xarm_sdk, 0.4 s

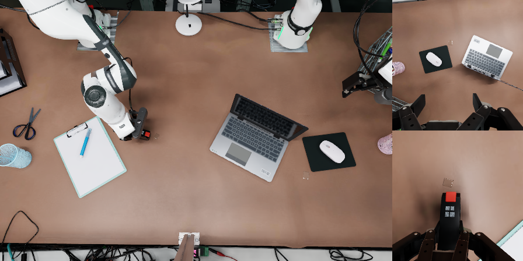R 535 -247 48, 1 11 -99, 98 -22 -2, 36. L 548 498 431, -1 1 -100, -9 -100 -1, 89. Camera 858 28 1039, -31 0 -95, -1 100 0
right.set_servo_cartesian([534.7, -247.2, 47.7, -179.0, -6.2, 77.4])
right.set_gripper_position(348)
left.set_servo_cartesian([548.4, 497.9, 431.0, -179.5, 0.7, -5.4])
left.set_gripper_position(848)

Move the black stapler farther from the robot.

right.set_servo_cartesian([577.2, -244.2, 86.3, -179.9, -5.8, 59.0])
right.set_gripper_position(0)
